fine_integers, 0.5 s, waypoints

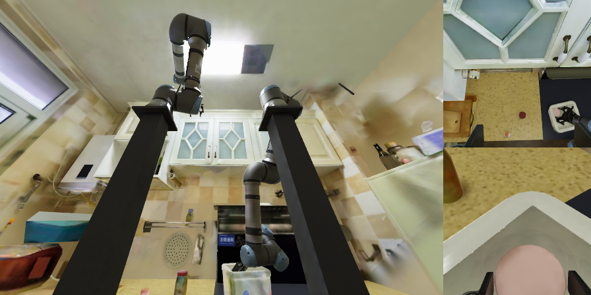R 510 -87 93, 39 59 -71, 84 -55 0, 74. L 375 225 1194, 48 -1 -88, -1 -100 1, 88. Camera -459 -25 305, 83 1 55, 0 -100 0
51042,-8685,9262,-22960,-12377,-9535,7429,37487,22548,119381,30300,-67,7739,8759

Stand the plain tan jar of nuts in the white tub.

49494,-10907,19704,-22963,-12375,-9524,7492,37488,22547,119384,30300,-68,7739,8760
